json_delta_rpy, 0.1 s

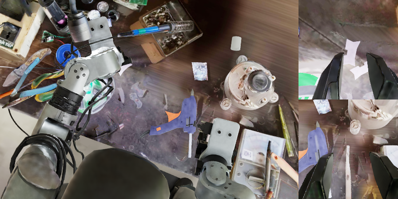R 232 -114 89, 66 8 -75, 12 -99 0, 44. L 311 169 28, 31 10 -94, 62 -78 12, 28. Camera 111 -7 1017, 14 6 -99, 39 -92 0

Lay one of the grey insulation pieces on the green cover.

{"left": {"position": {"x": -1.2, "y": 1.7, "z": -0.7}, "rotation": {"roll": 0.7, "pitch": 0.7, "yaw": -1.0}}}
